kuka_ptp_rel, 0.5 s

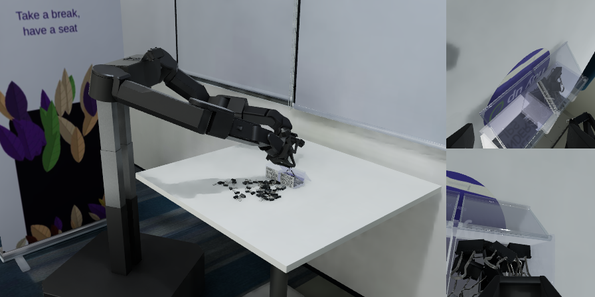R joints -75 1 107 -44 -66 7 24, 642 81 88, 53 43 -73, 83 -42 36, 23. L joints 45 -29 -29 49 113 35 -58, 598 263 58, 40 -72 -56, 62 -24 75, 60. Camera 987 -1670 802, -32 88 -34, 94 34 0

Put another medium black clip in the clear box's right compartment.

R: PTP_REL {A1 2.43, A2 -3.79, A3 -4.73, A4 8.68, A5 -5.70, A6 0.33, A7 1.11}
R: GRIP(19.8)
L: GRIP(60.5)
